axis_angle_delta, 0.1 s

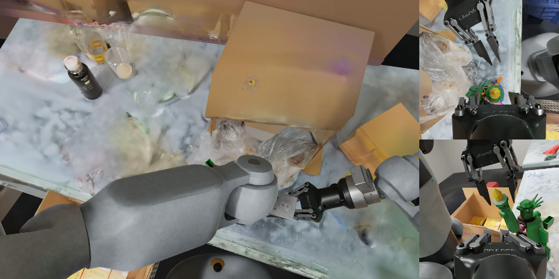R 255 -116 343, -12 87 -48, 98 1 -22, 17. L 274 -52 368, 9 -11 -99, -94 31 -12, 55. Camera 151 36 1158, 34 -1 -94, -4 -100 0

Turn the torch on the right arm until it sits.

right position: 0.0 0.0 0.0; gripper: 1.8
left position: 0.0 0.0 0.1; rotation: 0.12 -0.43 0.89 0.3; gripper: 5.6
